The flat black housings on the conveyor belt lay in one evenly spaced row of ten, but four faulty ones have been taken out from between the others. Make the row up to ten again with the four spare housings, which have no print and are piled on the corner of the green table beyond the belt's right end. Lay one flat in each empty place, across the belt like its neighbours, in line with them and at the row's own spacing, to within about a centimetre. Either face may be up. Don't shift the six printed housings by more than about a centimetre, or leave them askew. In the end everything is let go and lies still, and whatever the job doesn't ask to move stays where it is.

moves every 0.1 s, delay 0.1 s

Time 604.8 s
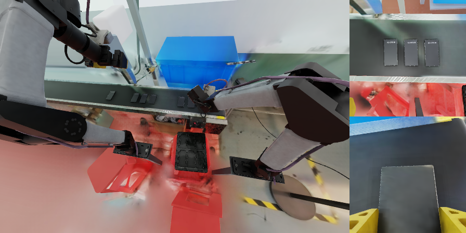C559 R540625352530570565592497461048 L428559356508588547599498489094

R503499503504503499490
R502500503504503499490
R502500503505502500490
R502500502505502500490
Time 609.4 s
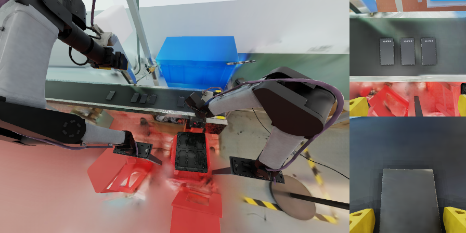C559 R539632351532567566591498458056 L432562355509589546599497486073

R499477503505501504500 L524511496503498499500
R500469504505500503500 L523510497504497499500
R503467503503500502500 L525512499504497499500
R505465503 L531517497504498500500
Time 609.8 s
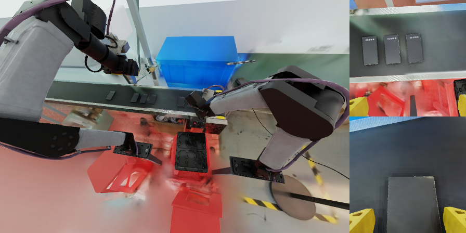C559 R539628352531566568590502457056 L442567352511589545598497482073

R515466507 L534517497504498499500
R522468511501497500500 L533516498504497499500
R531472514500496500500 L532515499505496499500
R523481509499496500500 L520509501504495499500
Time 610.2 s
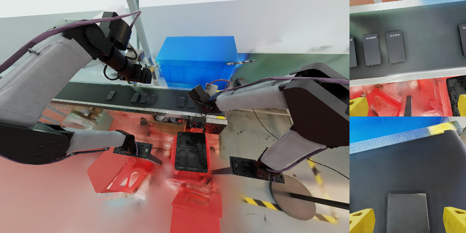C559 R545619354531565569590503457056 L457576349513589544597498476073

R522489510499492501516 L520510501504495499500
R524493512499489501516 L524512501504496499500
R531494515499487501509 L532519498503498499500
R522489515501490502500 L523515500502497499500
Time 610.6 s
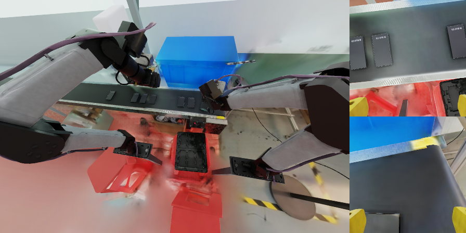C559 R553619356530566568591500460071 L464579347514588546597498475073

R517488517502488503500 L522515502503496499500
R518489518502486503500 L526515502503496499500
R526491518502485503500 L533520499503498500500
R520490515503488502500 L525516501502498500500
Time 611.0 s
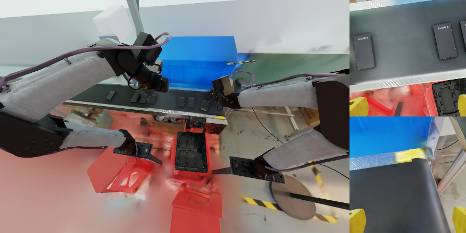C559 R563619360526568569594500465071 L474584346515587546596497473073

R516488516503487502500 L523516501503497500500
R516488518504485502500 L526515500503497499500
R524488520504484502500 L533520499503498500500
R520489516504488502500 L524517500
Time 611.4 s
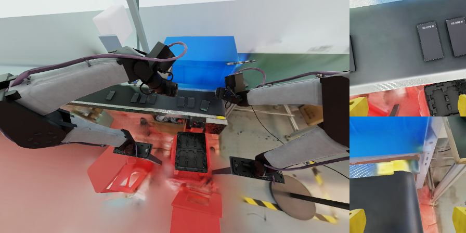C559 R573620364521569569596500472071 L483590344517587546596497471073

R516490515503486502500 L524517501503498500500
R517491517503485502500 L526516500503498500500
R524492520503484501500 L533520498503499500500
R520491518504487501500 L525517499
